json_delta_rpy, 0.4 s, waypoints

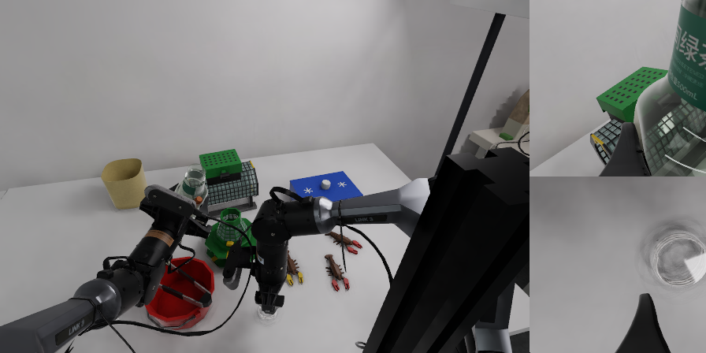R 193 28 74, 0 0 -100, 94 -35 0, 58. L 351 165 243, 92 -40 -7, -39 -84 -38, 60. Camera -143 116 650, 78 -18 -60, -22 -98 0

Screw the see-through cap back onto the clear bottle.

{"right": {"position": {"x": 3.1, "y": 6.0, "z": -55.4}, "rotation": {"roll": 0.0, "pitch": 0.0, "yaw": -0.3}, "grip": 0.60}, "left": {"position": {"x": 0.0, "y": 0.0, "z": -0.1}, "rotation": {"roll": 0.1, "pitch": 0.0, "yaw": -0.1}, "grip": 0.19}}
